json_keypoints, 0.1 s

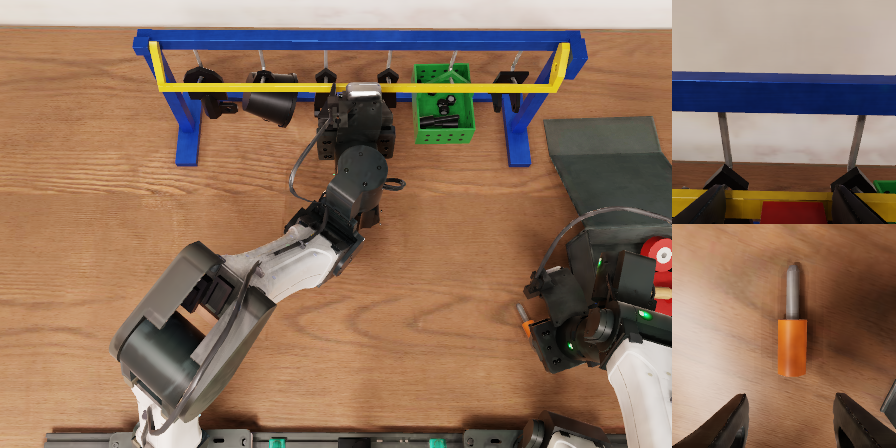R 161 -282 64, 15 6 -99, 33 -94 -1, 42. L 474 5 228, 100 1 -3, 1 -100 2, 50. Camera 42 35 898, 34 -1 -94, 0 -100 0
{"right": {"points": [143.8, -288.9, 182.9, 151.2, -252.7, 64.6, 171.5, -311.2, 64.2]}, "left": {"points": [353.7, 4.0, 232.0, 474.0, -29.7, 228.8, 473.2, 40.2, 227.0]}}

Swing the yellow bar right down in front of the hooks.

{"right": {"points": [142.9, -288.4, 182.8, 151.2, -251.8, 64.8, 171.3, -310.3, 64.2]}, "left": {"points": [363.9, -0.1, 220.7, 483.6, -35.8, 213.8, 483.8, 34.6, 213.4]}}
